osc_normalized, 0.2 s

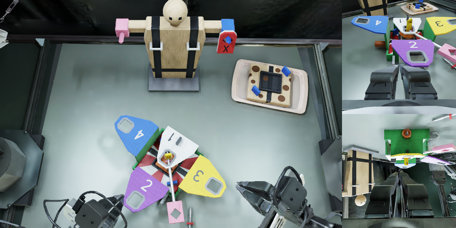R -58 -126 140, 51 72 -47, -81 58 1, 0. L -79 142 79, 72 -51 -47, -57 -82 0, 0. Camera -176 27 808, 40 0 -92, 2 -100 0

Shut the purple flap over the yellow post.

[-0.006, -0.006, -0.110, -0.003, 0.004, 0.000, 1.00, 0.037, -0.026, 0.127, 0.006, -0.001, 0.004, 1.00]
